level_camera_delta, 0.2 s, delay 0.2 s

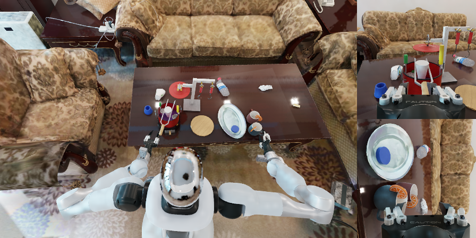R 597 1203 551, 5 34 94, 2 -94 34, 69. L -146 1146 533, 23 31 92, 97 0 -24, 39. Camera 1405, 1 87 48, 100 -1 0

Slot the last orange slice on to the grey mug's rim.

done
